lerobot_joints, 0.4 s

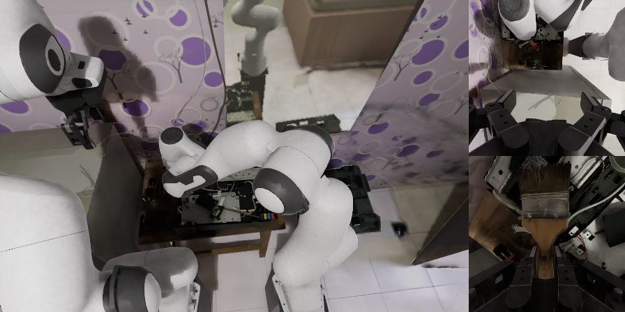R joints 22 10 25 -131 -7 149 59, 388 191 165, 11 13 -98, -77 -61 -17, 20. L joints 2 -37 6 -101 4 65 54, 269 303 628, 0 0 -100, -100 0 0, 85. Camera -193 -4 1135, 57 -4 -82, -10 -99 -3
{"right_j1.pos": 21.9, "right_j2.pos": 9.7, "right_j3.pos": 25.4, "right_j4.pos": -130.7, "right_j5.pos": -7.0, "right_j6.pos": 149.3, "right_j7.pos": 58.7, "right_grip.pos": 24, "left_j1.pos": 2.1, "left_j2.pos": -36.6, "left_j3.pos": 6.2, "left_j4.pos": -100.8, "left_j5.pos": 4.3, "left_j6.pos": 64.5, "left_j7.pos": 54.1, "left_grip.pos": 100}

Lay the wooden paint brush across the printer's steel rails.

{"right_j1.pos": 14.8, "right_j2.pos": 4.7, "right_j3.pos": 18.9, "right_j4.pos": -133.6, "right_j5.pos": -1.6, "right_j6.pos": 142.1, "right_j7.pos": 63.5, "right_grip.pos": 0, "left_j1.pos": 2.1, "left_j2.pos": -36.6, "left_j3.pos": 6.2, "left_j4.pos": -100.8, "left_j5.pos": 4.3, "left_j6.pos": 64.5, "left_j7.pos": 54.1, "left_grip.pos": 100}
